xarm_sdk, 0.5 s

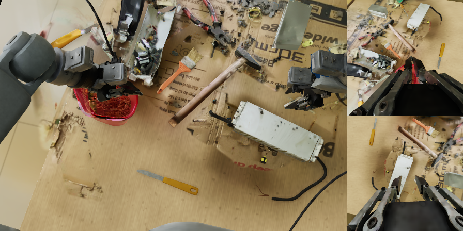R 482 -152 177, -7 33 -94, 99 15 -2, 39. L 414 218 179, 17 -62 -76, -97 -26 0, 8. Camera 104 49 1192, 26 6 -96, 23 -97 0
right.set_servo_cartesian([482.2, -151.6, 177.2, -178.9, -19.6, 98.3])
right.set_gripper_position(326)
left.set_servo_cartesian([414.0, 218.4, 178.5, -179.8, -40.2, -74.9])
left.set_gripper_position(64)

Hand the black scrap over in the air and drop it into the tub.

right.set_servo_cartesian([495.0, -209.3, 170.2, -179.7, -9.3, 95.9])
right.set_gripper_position(335)
left.set_servo_cartesian([410.4, 275.1, 170.1, -179.9, -36.3, -74.6])
left.set_gripper_position(0)
